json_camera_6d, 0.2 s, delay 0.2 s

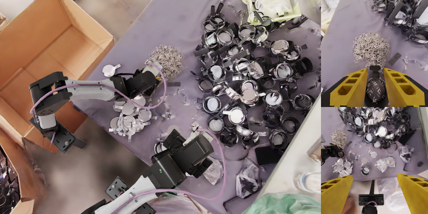R 94 129 922, 31 -14 94, 75 64 -15, 94. L -28 -127 1227, 46 -39 80, 77 63 -14, 33. Camera 1240, 0 -25 -97
{"right": {"position": [0.094, 0.129, 0.922], "rotation": [0.582, -0.756, -0.299, 0.753, 0.640, -0.154], "gripper": 0.094}, "left": {"position": [-0.028, -0.127, 1.227], "rotation": [0.449, -0.677, -0.584, 0.767, 0.627, -0.138], "gripper": 0.033}}

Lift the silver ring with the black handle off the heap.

{"right": {"position": [0.094, 0.129, 0.922], "rotation": [0.582, -0.756, -0.300, 0.753, 0.640, -0.154], "gripper": 0.094}, "left": {"position": [-0.023, -0.132, 1.225], "rotation": [0.453, -0.669, -0.589, 0.753, 0.641, -0.149], "gripper": 0.032}}
